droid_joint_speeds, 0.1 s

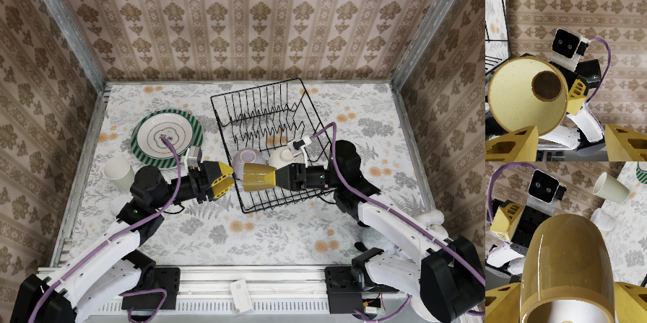R joints 26 64 33 18 -61 53, 202 -40 256, 3 99 -12, 42 -13 -90, 62. L joints -31 48 24 26 43 -94, 191 59 289, 28 -96 2, 5 4 100, 43. Camera -164 24 992, 49 0 -87, 0 -100 0

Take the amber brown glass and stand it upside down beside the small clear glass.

[0.00, 0.00, -0.02, 0.05, 0.00, 0.05, 0.77, -0.01, -0.01, -0.01, 0.01, 0.00, 0.00, 0.53]
